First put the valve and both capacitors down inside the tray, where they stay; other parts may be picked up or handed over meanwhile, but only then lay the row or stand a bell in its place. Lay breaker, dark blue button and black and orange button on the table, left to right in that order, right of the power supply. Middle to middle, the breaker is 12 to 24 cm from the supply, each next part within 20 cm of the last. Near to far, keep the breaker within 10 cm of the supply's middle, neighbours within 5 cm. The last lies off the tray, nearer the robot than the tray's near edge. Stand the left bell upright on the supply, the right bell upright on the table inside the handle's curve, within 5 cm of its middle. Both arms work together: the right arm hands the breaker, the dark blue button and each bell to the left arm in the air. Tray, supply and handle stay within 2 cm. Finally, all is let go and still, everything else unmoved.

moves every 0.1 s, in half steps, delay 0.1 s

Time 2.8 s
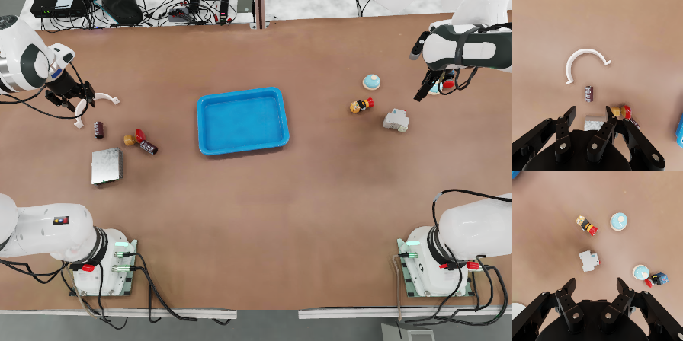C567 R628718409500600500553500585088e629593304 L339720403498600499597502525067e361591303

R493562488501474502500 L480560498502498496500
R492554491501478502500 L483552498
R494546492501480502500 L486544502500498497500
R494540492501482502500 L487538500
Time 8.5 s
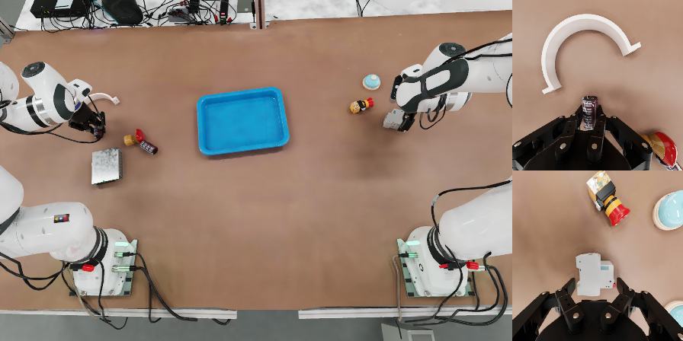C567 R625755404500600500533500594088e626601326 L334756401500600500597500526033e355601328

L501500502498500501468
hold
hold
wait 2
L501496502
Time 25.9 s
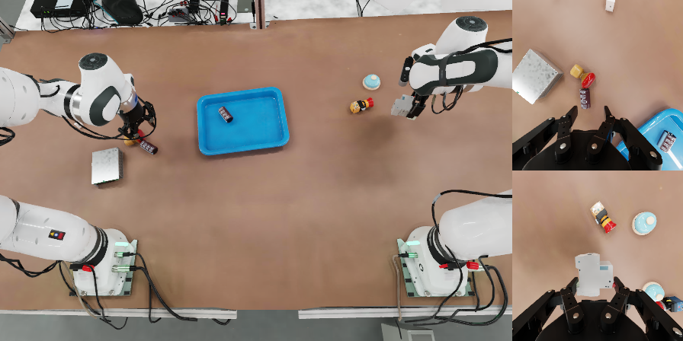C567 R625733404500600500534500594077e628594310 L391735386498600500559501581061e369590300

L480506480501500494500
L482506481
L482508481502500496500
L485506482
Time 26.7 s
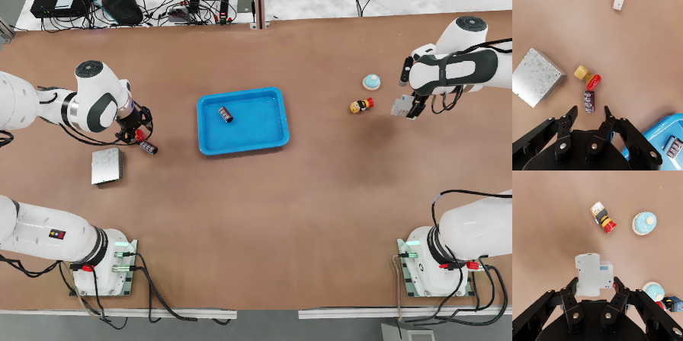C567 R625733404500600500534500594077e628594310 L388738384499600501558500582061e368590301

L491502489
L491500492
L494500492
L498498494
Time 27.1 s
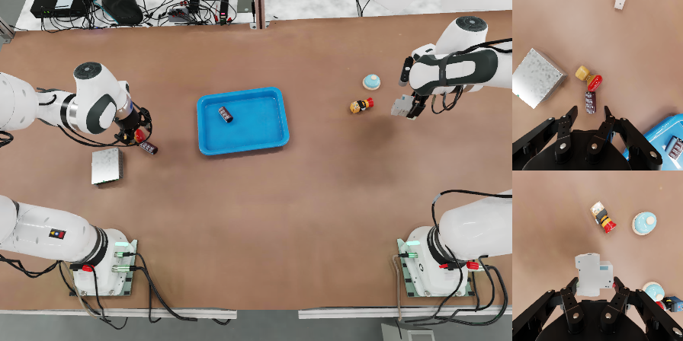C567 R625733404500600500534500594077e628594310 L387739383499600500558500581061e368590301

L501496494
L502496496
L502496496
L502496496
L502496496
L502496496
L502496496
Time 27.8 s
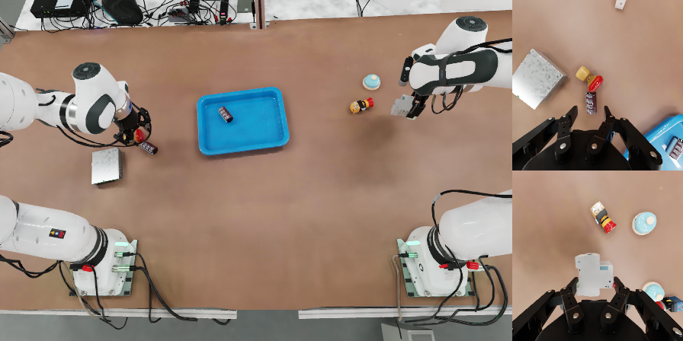C567 R625733404500600500534500594077e628594310 L387739383499600500558500581061e368590301

L502496496
L502496496
L502496496
L500494497
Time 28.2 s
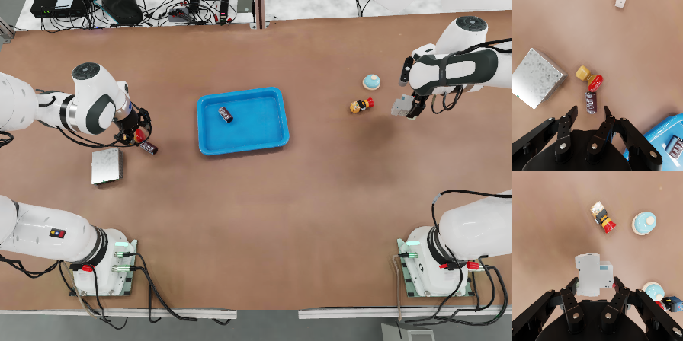C567 R625733404500600500534500594077e628594310 L387739383500600500558500581061e368590300

L499494498
L499496498
hold
hold
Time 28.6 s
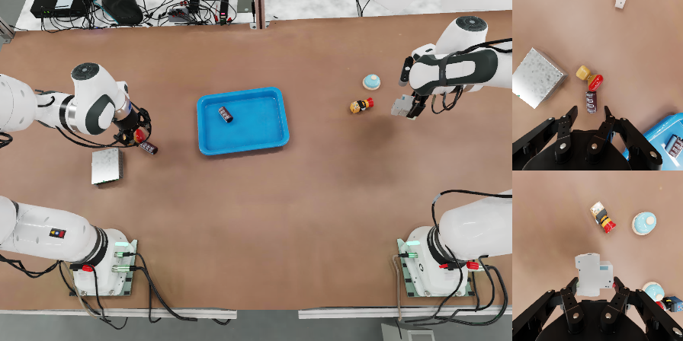C567 R625733404500600500534500594077e628594310 L387738382500600501558500581061e368590300

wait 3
L500502500499498498500
L500506500
L499518498
L499528498498498501500
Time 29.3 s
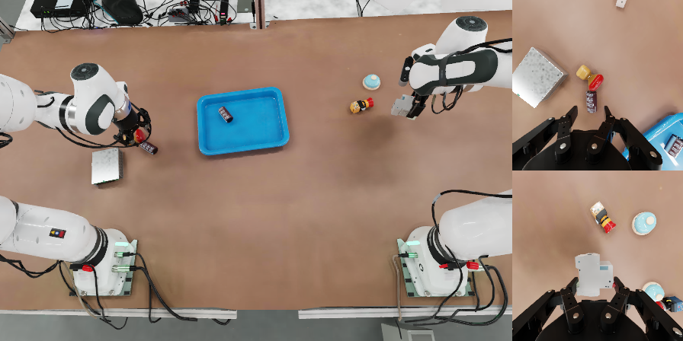C567 R625733404500600500534500594077e628594310 L387738382500600500558499582061e368590300

L500546497
L502562499498496501500
L503572500
L503580503
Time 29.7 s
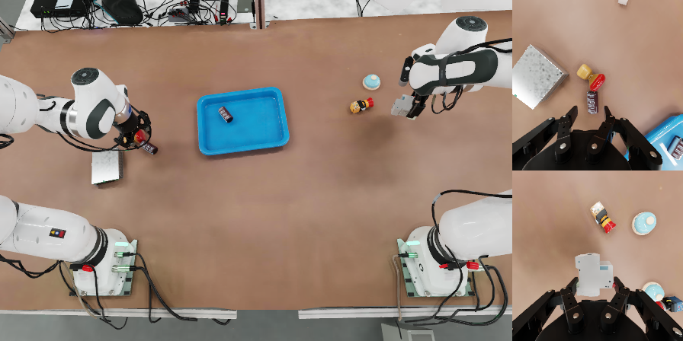C567 R625733404500600500534500594077e628594310 L387741381501600501558498582061e368591301

L503576503497496503500
L504570505497496503500
L504560505
L502552506
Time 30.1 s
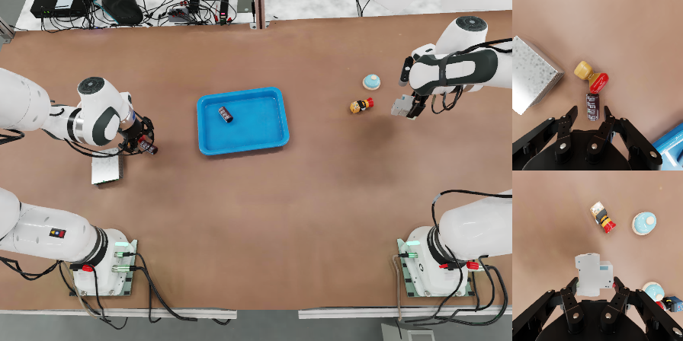C567 R625733404500600500534500594077e628594310 L387749380501600501557498582061e369592309

L504542507
L502536509
L502528509
L503524510
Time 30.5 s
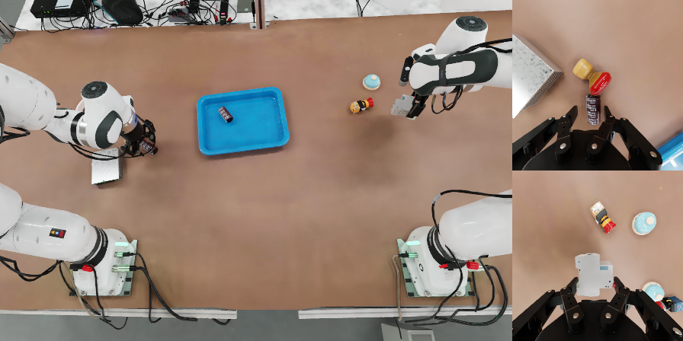C567 R625733404500600500534500594077e628594310 L387753379501600501557498582061e370594313

L502522512
L502522512
L502522512
L502522512
L502522512497498503460
L502522512497498503460
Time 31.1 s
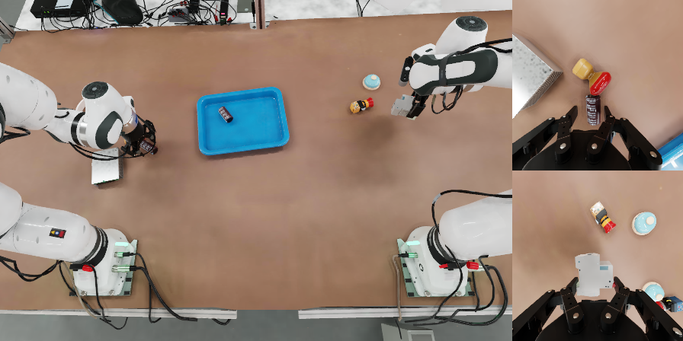C567 R625733404500600500534500594077e628594310 L387753380501600501557499582060e370594313

L502518509498498501460
L501514507498498501460
L498510504498500501468
L500510503498500501468
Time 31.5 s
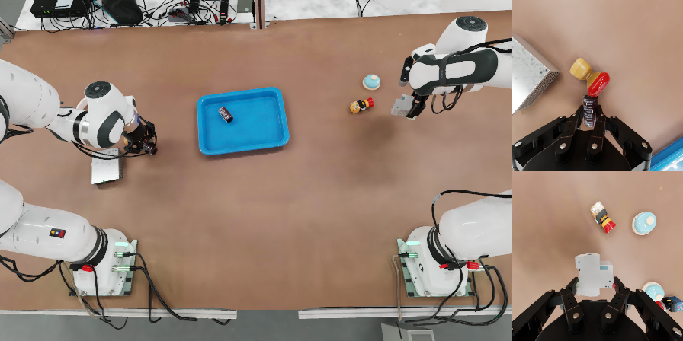C567 R625733404500600500534500594077e628594310 L387754380501600501556499583032e371595315

L500510503498500501468
L500510503
L500510503
L500510503
L498510501
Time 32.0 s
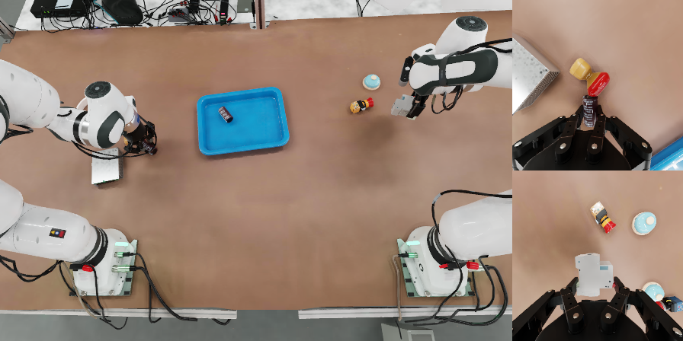C567 R625733404500600500534500594077e628594310 L387754380500600501556499583032e371595315

L498508501
L498504501
L497494500
L497484500
L497468500
L497452500
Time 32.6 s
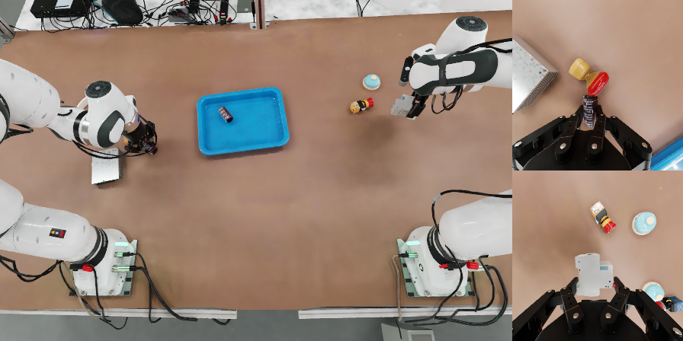C567 R625733404500600500534500594077e628594310 L387754381500600501556499583032e370595315

L497430497
L496408495
L496394493
L498386488
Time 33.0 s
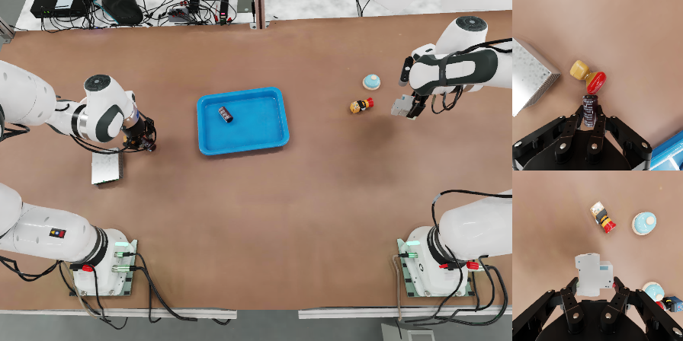C567 R625733404500600500534500594077e628594310 L387749382499600499556501583032e370593311

L500400484
L502418483
L502444480
L503466479
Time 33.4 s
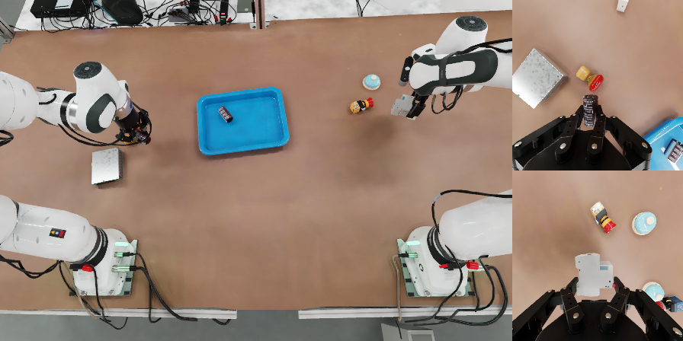C567 R625733404500600500534500594077e628594310 L386738384498600501556501583032e368590301

L505478478
L505482478
L505482478
L505482478
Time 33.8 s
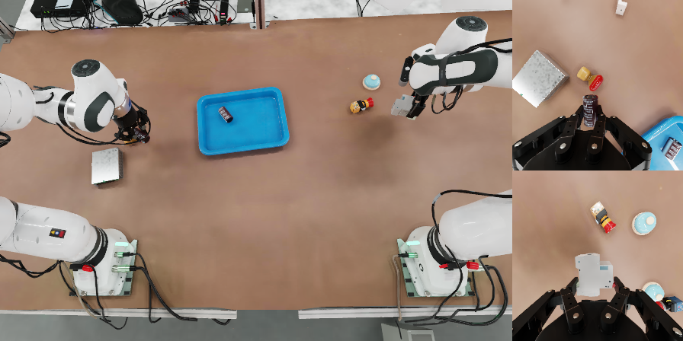C567 R625733404500600500534500594077e628594310 L386737383498600501556501583032e368590299

L505482481
L503482485
L502486490
L502492496
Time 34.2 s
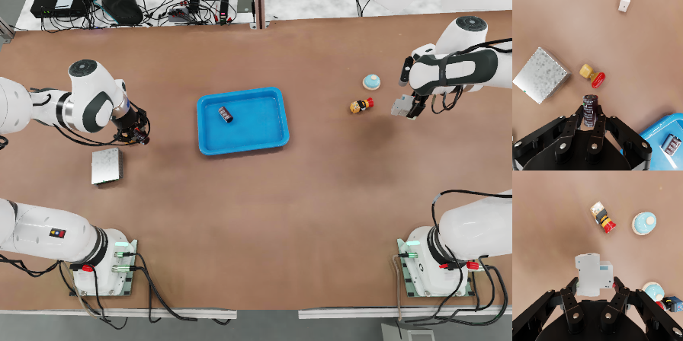C567 R625733404500600500534500594077e628594310 L387735381500600500556500583032e367590296

hold
hold
hold
hold
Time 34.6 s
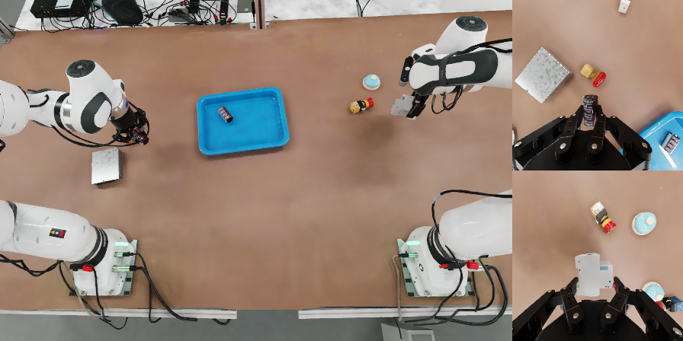C567 R625733404500600500534500594077e628594310 L387734381500600500556500583032e367589294

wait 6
L503494503
L503488503
L518470506500496500490
L530454508
L556446513500492500490
L575446518500488500490
L568458516501488502490
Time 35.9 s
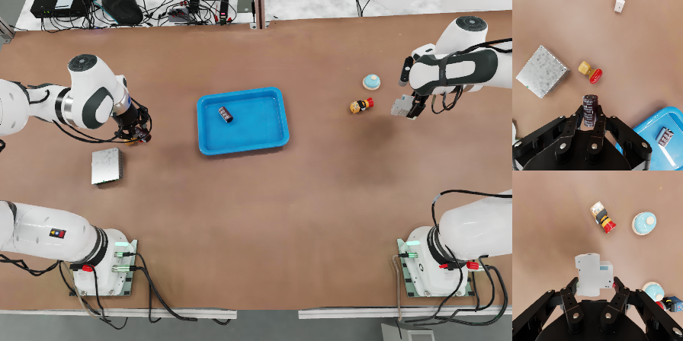C567 R625733404500600500534500594077e628594310 L391730382500600500555500583032e368589293

L574470516501488502490
L578480518500486500490
L585484520498484501490
L594492525498484501490
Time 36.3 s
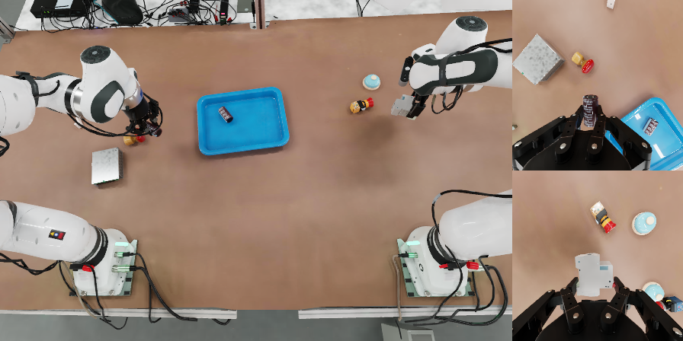C567 R625733404500600500534500594077e628594310 L403725383501600501552499585032e369589292

L600500529496482501490
L601508533496482501490
L600512536496482501490
L599514537497482503490
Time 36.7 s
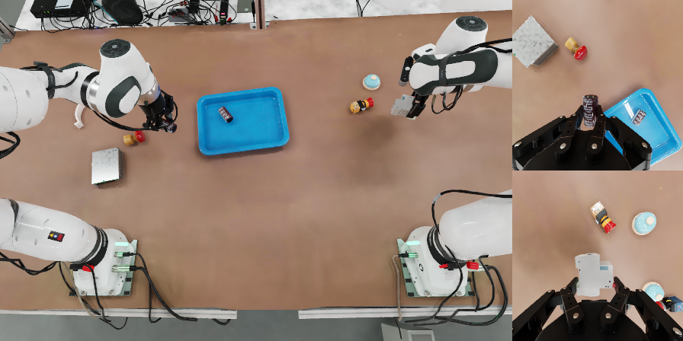C567 R625733404500600500534500594077e628594310 L417722385501600501546498589032e372590295

L599514537497484503490
L597514538497484505490
L596512540497484505490
L596512543499484506490
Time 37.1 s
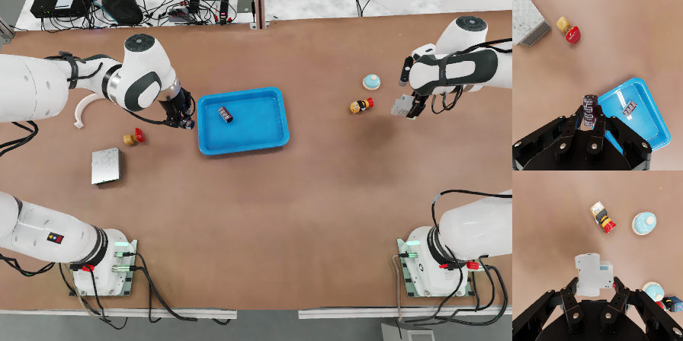C567 R625733404500600500534500594077e628594310 L432722388502600500540499592032e376592303

L596512543499484506490
L596514543499482506490
L596514543499482506490
L597518544499484506490
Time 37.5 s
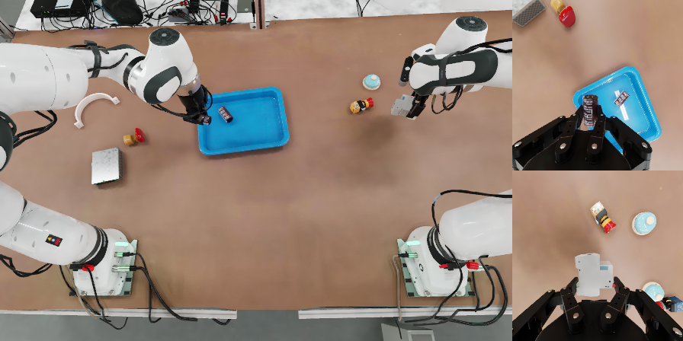C567 R625733404500600500534500594077e628594310 L446722391502600500533499594032e380594311

L597522544499484506490
L591524544499484506490
L591532544501484507490
L591538546502484506490
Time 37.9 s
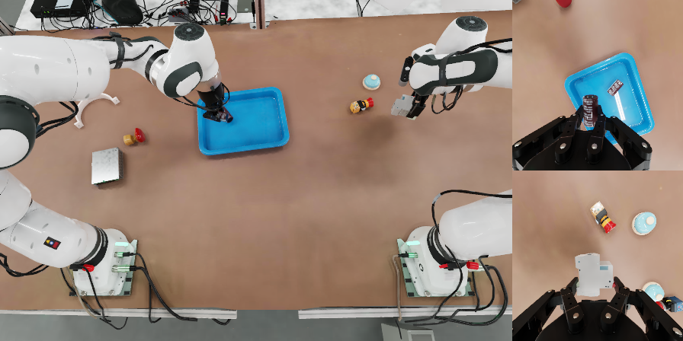C567 R625733404500600500534500594077e628594310 L461722394503600499527500596032e385599318

L570536540502488506490
L566548541502488506490
L562560542502488506490
L553574542504486507490
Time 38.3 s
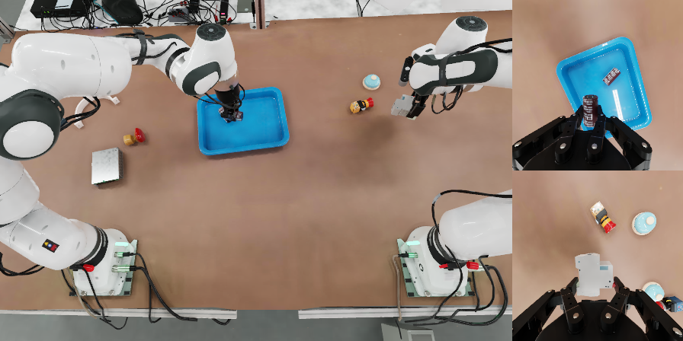C567 R625733404500600500534500594077e628594310 L473726396503600499523501597032e391604325

L548586538504486507490
L532598536504488507490
L520598533504492505490
L511578532505494503490
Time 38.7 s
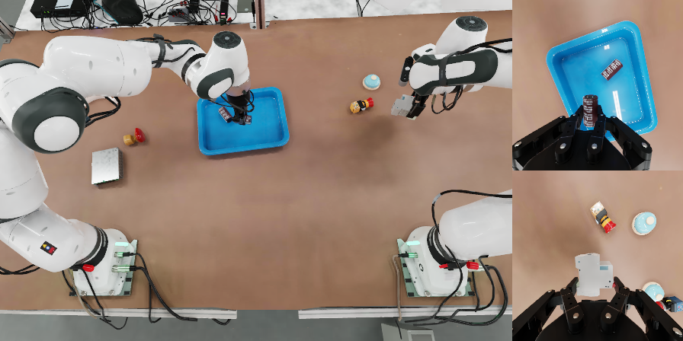C567 R625733404500600500534500594077e628594310 L479736397502600497518503598032e397611331

L506568532508494504490
L503558529508494504490
L503548526508496504490
L502546524508496504490
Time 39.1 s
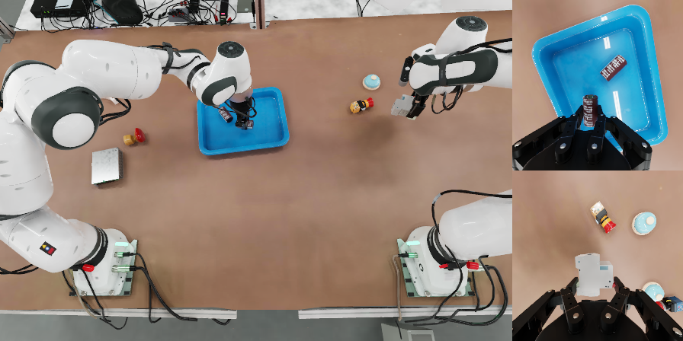C567 R625733404500600500534500594077e628594310 L479745398502600497517503598032e400616335

L502542524508496504490
L502540524507496505490
L502536524507496505490
L503536526508496504490
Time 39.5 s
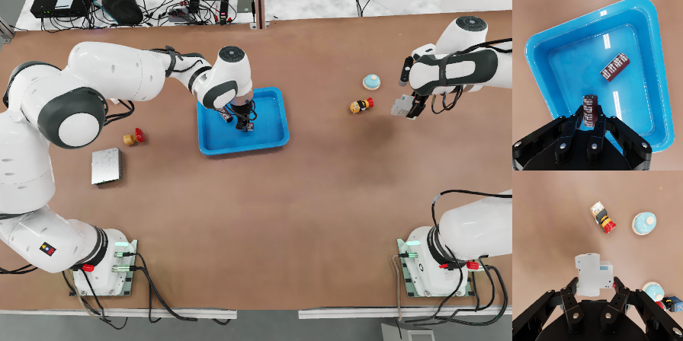C567 R625733404500600500534500594077e628594310 L479749398502600497517503598032e401617336

L503536526508496504490
L502536524508496504490
L502534524508498504490
L502530524508498504490
